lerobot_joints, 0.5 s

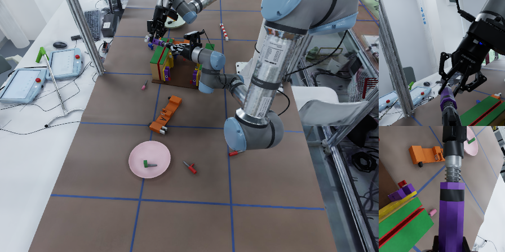R joints 46 -45 79 -38 119 -57, 625 -16 244, 29 63 -72, 58 48 66, 31. L joints -24 -115 -96 -170 -62 346, 515 76 276, 75 -62 -21, -66 -73 -18, 11. Camera 377 1112 1026, 3 -58 -82, -100 -4 0
{"right_j1.pos": 45.9, "right_j2.pos": -45.5, "right_j3.pos": 78.6, "right_j4.pos": -37.8, "right_j5.pos": 118.5, "right_j6.pos": -57.4, "right_grip.pos": 36, "left_j1.pos": -24.4, "left_j2.pos": -114.6, "left_j3.pos": -95.6, "left_j4.pos": -169.9, "left_j5.pos": -62.3, "left_j6.pos": 345.6, "left_grip.pos": 13}

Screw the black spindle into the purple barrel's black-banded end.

{"right_j1.pos": 45.9, "right_j2.pos": -45.5, "right_j3.pos": 78.6, "right_j4.pos": -37.8, "right_j5.pos": 118.5, "right_j6.pos": -57.4, "right_grip.pos": 0, "left_j1.pos": -24.7, "left_j2.pos": -115.4, "left_j3.pos": -94.7, "left_j4.pos": -169.9, "left_j5.pos": -62.6, "left_j6.pos": 345.4, "left_grip.pos": 0}
